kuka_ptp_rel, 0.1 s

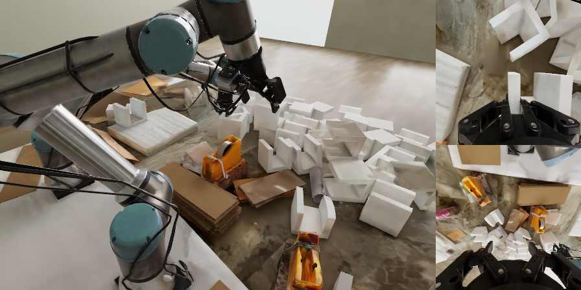R joints 45 -127 111 -95 -71 -42, 373 -364 485, 48 -1 -88, -1 100 -2, 87. L joints 65 -46 63 -104 -91 132, 741 104 155, -5 0 -100, 39 -92 -2, 21. Camera -148 -710 754, 61 59 -54, 70 -72 0

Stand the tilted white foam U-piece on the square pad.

L: PTP_REL {A1 0.00, A2 -0.10, A3 -0.04, A4 0.12, A5 0.00, A6 0.00}
L: GRIP(0.0)
